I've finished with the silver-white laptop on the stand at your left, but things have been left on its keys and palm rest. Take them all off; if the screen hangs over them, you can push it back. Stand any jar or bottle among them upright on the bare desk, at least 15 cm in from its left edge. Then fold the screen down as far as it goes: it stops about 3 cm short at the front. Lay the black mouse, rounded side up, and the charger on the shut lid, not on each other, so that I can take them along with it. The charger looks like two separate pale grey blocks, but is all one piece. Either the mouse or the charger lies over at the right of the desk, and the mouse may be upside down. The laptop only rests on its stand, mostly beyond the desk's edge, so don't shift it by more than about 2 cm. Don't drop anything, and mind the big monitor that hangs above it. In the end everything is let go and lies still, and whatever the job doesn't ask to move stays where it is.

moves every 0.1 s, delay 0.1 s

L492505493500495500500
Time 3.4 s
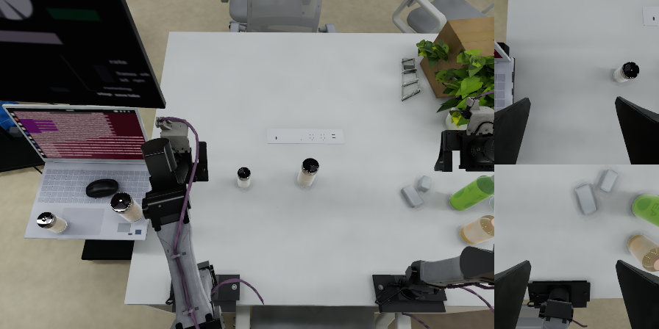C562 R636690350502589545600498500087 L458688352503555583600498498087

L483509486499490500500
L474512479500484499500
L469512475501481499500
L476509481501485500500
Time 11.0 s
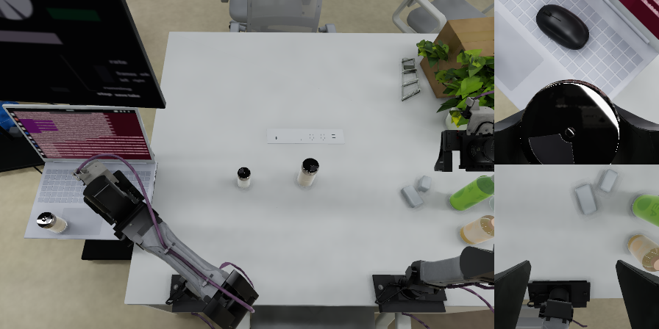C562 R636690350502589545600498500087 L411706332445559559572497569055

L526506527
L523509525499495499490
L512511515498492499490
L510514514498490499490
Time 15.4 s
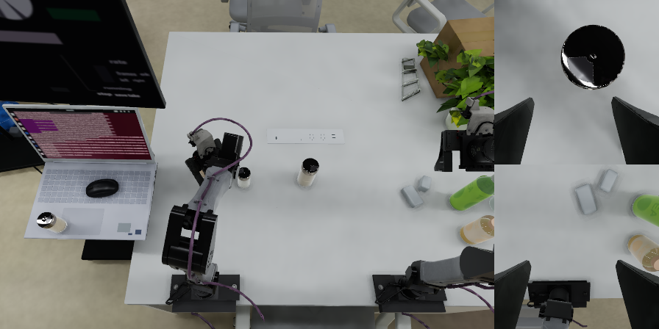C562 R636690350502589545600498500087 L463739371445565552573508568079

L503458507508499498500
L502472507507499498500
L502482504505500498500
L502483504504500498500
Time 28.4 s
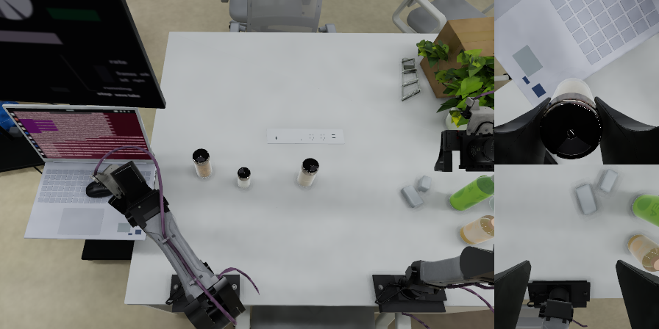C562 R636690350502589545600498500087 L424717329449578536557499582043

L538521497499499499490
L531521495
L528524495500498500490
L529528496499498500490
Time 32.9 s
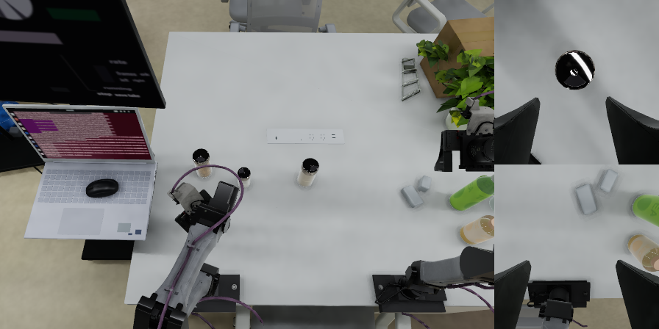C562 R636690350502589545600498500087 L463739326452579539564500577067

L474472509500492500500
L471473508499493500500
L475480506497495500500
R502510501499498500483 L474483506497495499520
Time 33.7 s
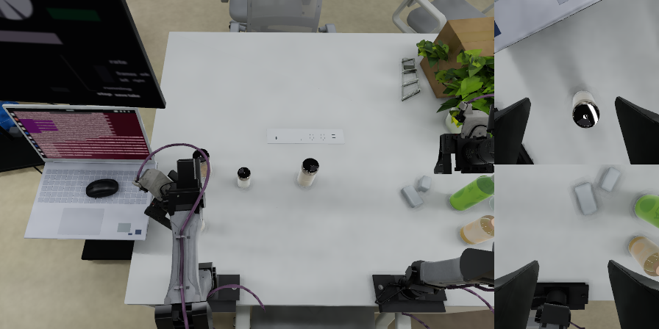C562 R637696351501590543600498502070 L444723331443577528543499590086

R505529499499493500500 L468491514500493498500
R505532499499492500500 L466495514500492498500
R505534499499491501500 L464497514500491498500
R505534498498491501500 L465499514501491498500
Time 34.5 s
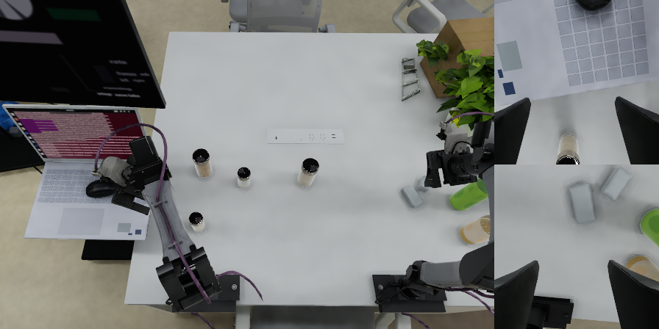C562 R641720352495592538599498515070 L420719339437577513517498598086

R506540501497490501500 L460500514502488499500
R505541500496490501500 L462500514503488499500
R505541500496490501500 L463500513503488499500
R505536500497491502500 L465500511503488500500
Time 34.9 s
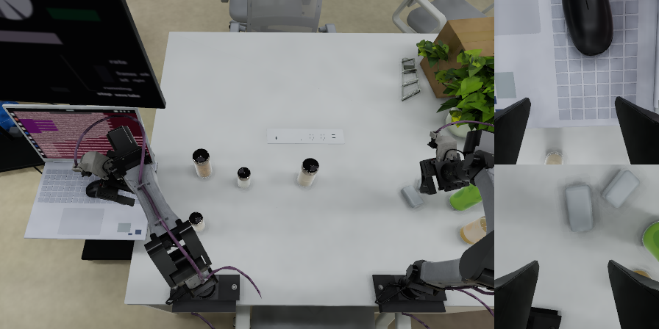C562 R643732352493593536597498523070 L407719344437577505505498600086

R504532499497492502500 L469501508502489500500
R502528499497493502500 L475502505501491500500
R501520499498495502500 L481502502501493499500
R501517499498496502500 L484502501501493499500
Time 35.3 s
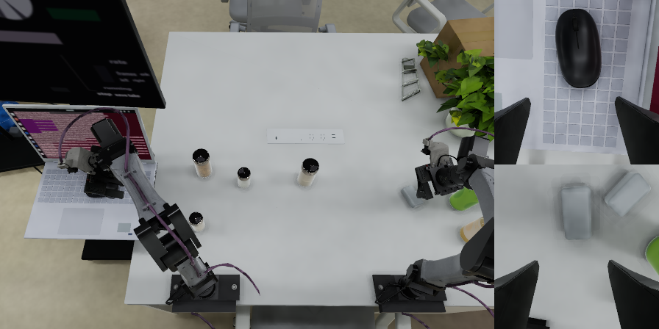C562 R645741353490594533595499530070 L398719347436577501495496600086

R501515499499496501500 L485502500501494500500
R501516499499496501500 L486503501501494500500
R500515498499497502500 L487503500500495500500
R500514498498497502500 L487503500500495499500
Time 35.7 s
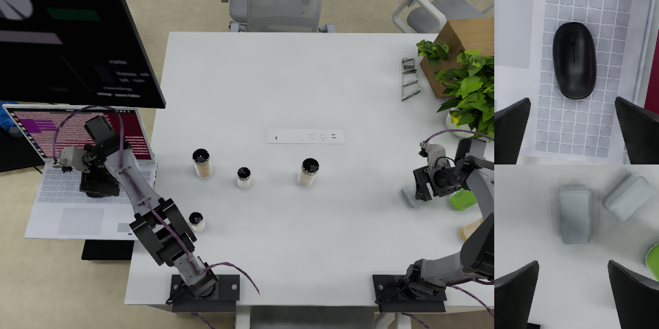C562 R645744353490594532595499532070 L395718348436577499491495599086

R500513498498497502500 L487503499500495499500
R500514499499498502500 L487503499500495500500
R500512498 L490504498500496500500
R499509497 L493504497
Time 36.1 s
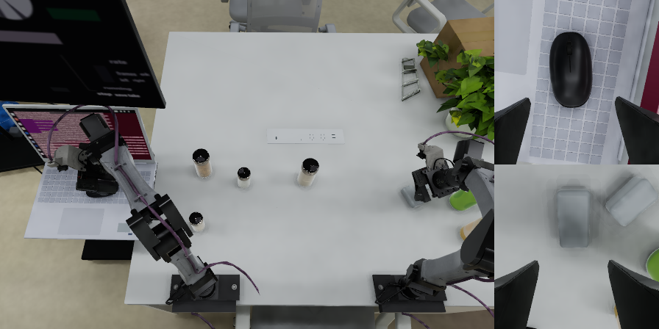C562 R646747353489594531594499534070 L392718349436577496487494599086

R499506498 L495504497
R499505499 L495503497
R499505499 L495504497
R499505499 L495504497
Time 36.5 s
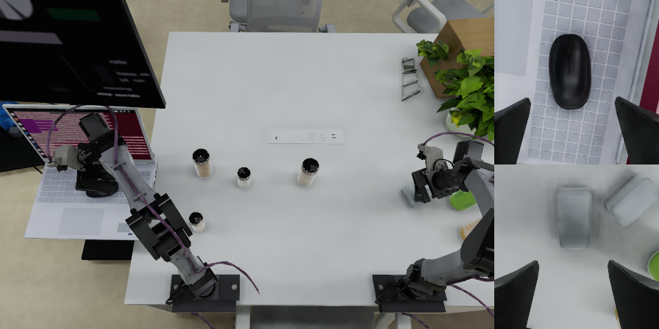C562 R646748353489594531594500534070 L391718349436577496486494599086

R499503499 L497504497
L498502499
hold
hold
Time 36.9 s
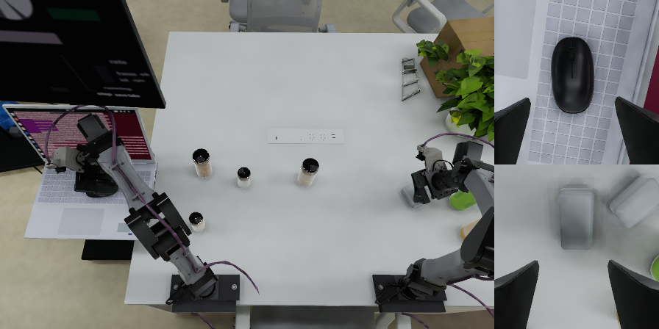C562 R646749353487594531594501535070 L391719349436577495485495599086

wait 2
R500511501 L496510500
R500521503 L492520499499499500500
R499527501 L490529497
R498527500499500500500 L494537494496500498500
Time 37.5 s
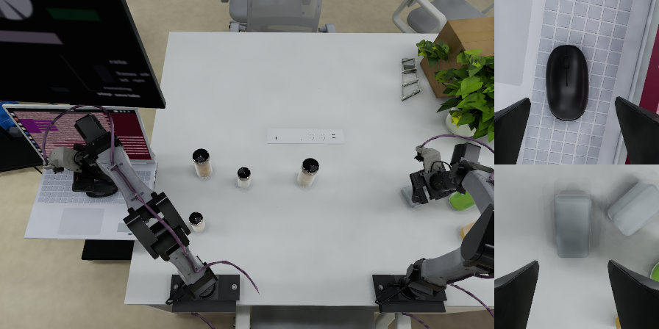C562 R646752354488594532594500535070 L388719350435576496484491598086

R498520501 L496533493495500498500
R497515500 L499526494495501498500
R497513501 L499523494496502499500
R498513502 L499524494496502499500
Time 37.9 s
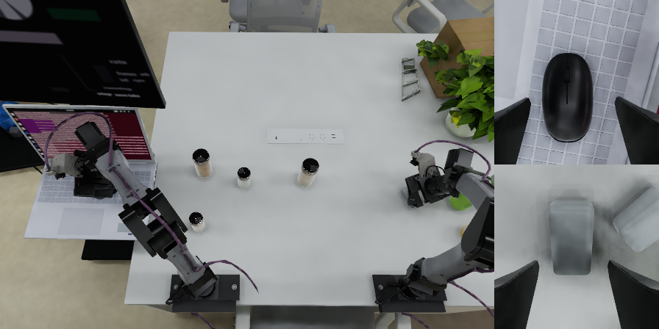C562 R646760354488594532594500535070 L385727349435576494482492598086

R498509501499501500485 L502520493496502498484
R498505499499501500485 L503515494496502498484
R498501500500501500491 L504511495496502498490
R498500500 L504511495496502498500
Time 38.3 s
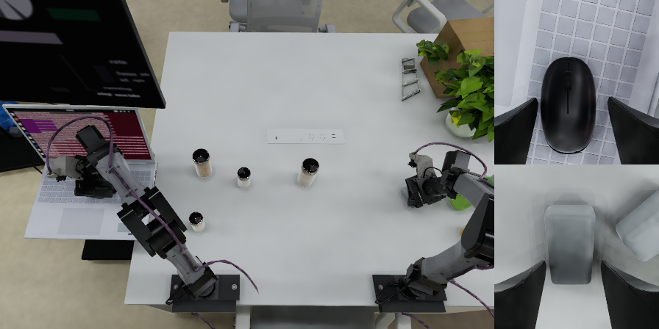C562 R646763354487594532594501535056 L384730349435575494482492598071

R498499501 L504510495496502498500
R498499501 L504510495497502498500
R498499501500501500460 L503508496497502499460
R498499501500500500460 L502505498498501499460
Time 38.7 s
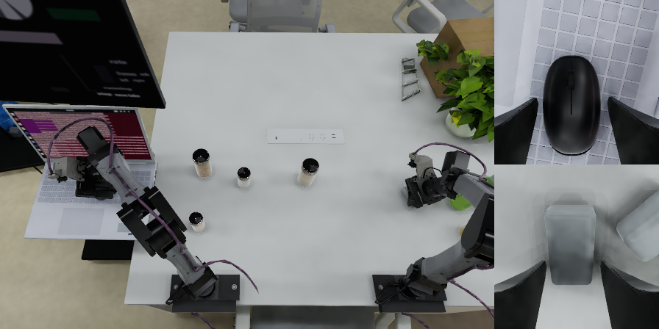C562 R646763354487594532594501535048 L385732348435576493483494598063

R499499501500500499461 L502503498499500499460
R499499501500500499461 L502503498499500499460
R500499501500500499461 L502503499499500499460
R501489500 L502492499
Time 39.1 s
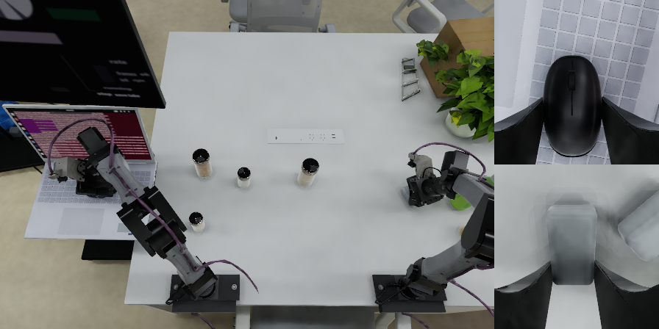C562 R645763354487594532594501534040 L385732348435576493483495598055

R501478500 L502482499
R502465502 L500468501
R504455508503500498490 L496457506503500502490
R507453516507500497490 L491451511506500505490
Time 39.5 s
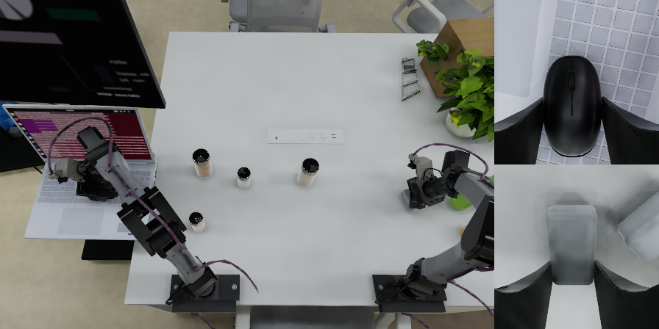C562 R644760350485596526594505534040 L387730345439579489483501599055

R507456516508500497490 L492455510506500505490
R505470511506500497490 L493468508505500504490
R504479509505500498490 L494478508505500504490
R504485508504500498490 L495485507504500503490
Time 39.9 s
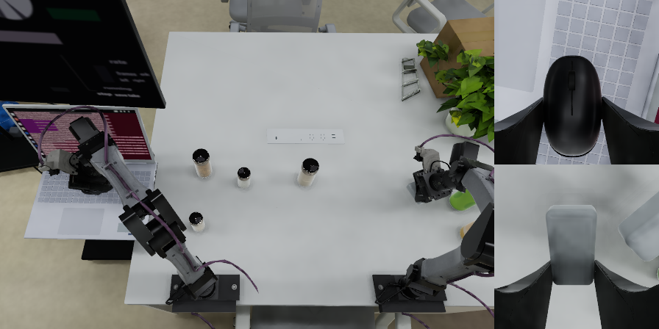C562 R645751352486595528594503534040 L386721347438578490484499599055

R504485508504500498490 L495486506504500503490
R504485509505500498490 L495486506504500503490
R504485509505500498490 L496485506504500503490
R504488507504500498490 L496487505503500503490
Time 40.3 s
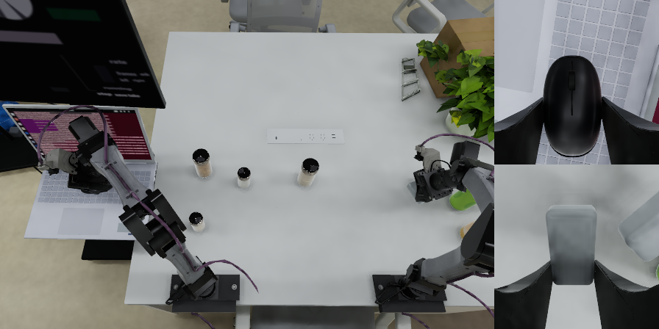C562 R645750353487595529594503534040 L386720347437577491484498599055

R502492504 L498491503502499502490
R501497501 L499495502
L500498501
hold
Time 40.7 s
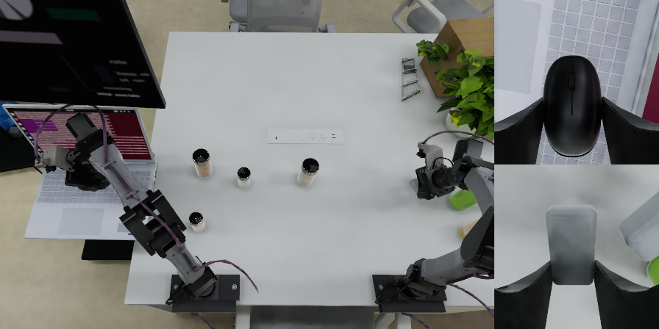C562 R646748355488594532594501534040 L385717348436576492484496599055

hold
hold
L515503499500505500490
L529505499500510500490
L543506496499514500490
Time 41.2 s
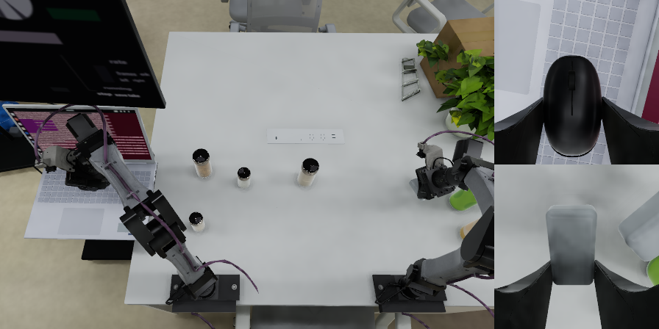C562 R646748354488594532594500534040 L385717348435576493484496599055

L550500498500518500490
L546497498500518500490
L546501498500518499490
L547505498499518499490
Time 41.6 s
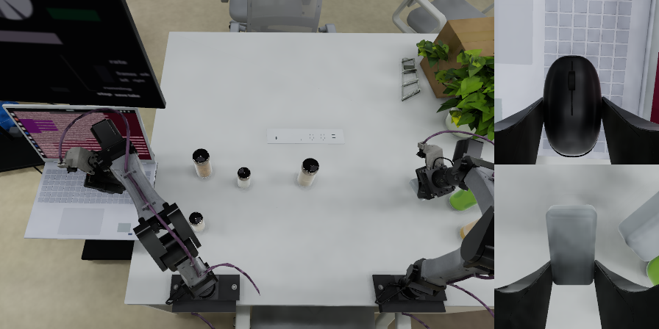C562 R646748355488594532594500534040 L398719347435576501497497600055

L548507498499519499490
L548506498500519499490
L548506498500519499490
L547507498500519499490
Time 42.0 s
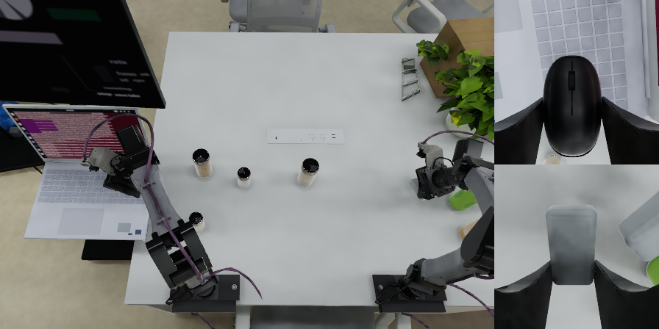C562 R646748355488594532594500534040 L413721347436575512516498599055

L547508498499519499490
L548509497499518499490
L547509496499518499490
L547509495499517498490
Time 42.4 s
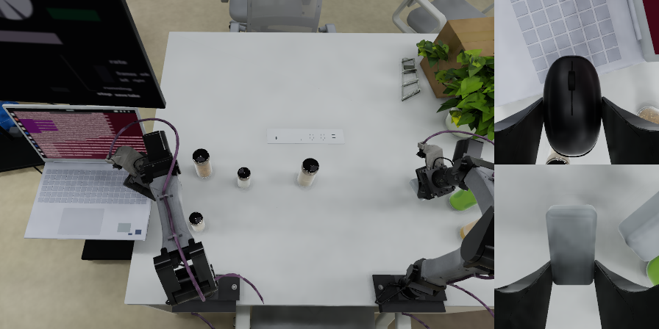C562 R646748355488594532594500534040 L426722347438575522532498595055

L546510494499517499490
L546510493498517499490
L545511492498516499490
L545511492498515499490
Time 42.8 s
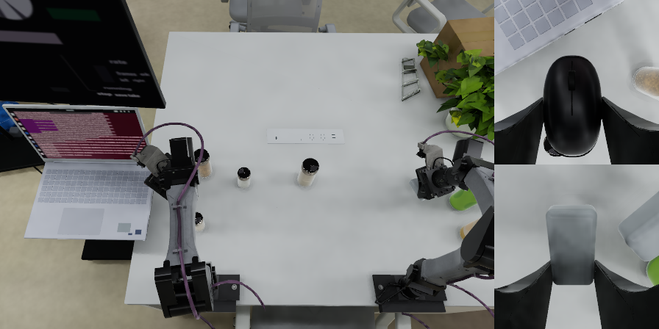C562 R646748355488594532594500534040 L443723347445576535552499585055

L543511492499514499490
L541514492499513500490
L540516491499513500490
L538518491499513500490
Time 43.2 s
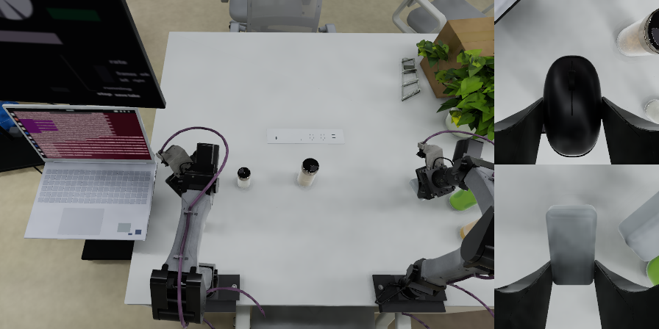C562 R646748355488594532594500534040 L457726347452577543567499574055

L536522491499512500490
L535525492500511500490
L534526493500511500490
L531530494500510500490
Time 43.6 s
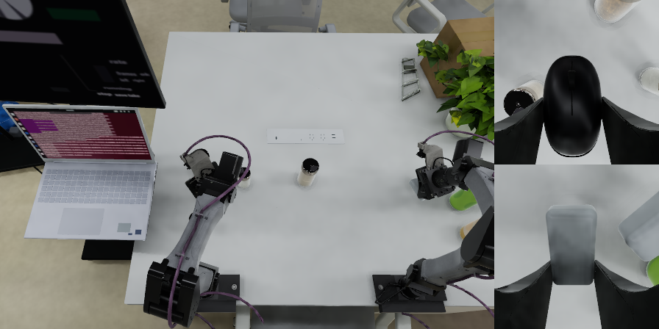C562 R646748355488594532594500534040 L471732346460577550578500563055

L529535494499510501490
L527537492497509501490
L523540491497508501490
L521542492498508501490
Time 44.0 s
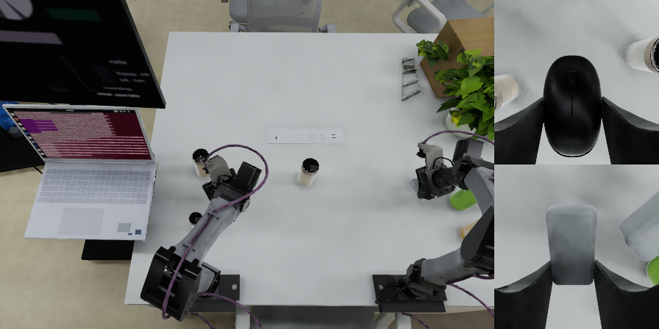C562 R646748355488594532594500534040 L481741347467577555585499553055

L514536490498506502490
L508537490497504502490
L504538492498502501490
L500536491498502502490
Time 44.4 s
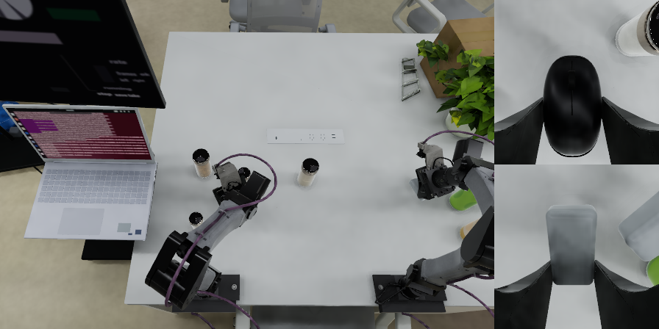C562 R646748355488594532594500534040 L487751347471577557588499547055

L497531489497501502490
L497522491
L497517492
L497515492
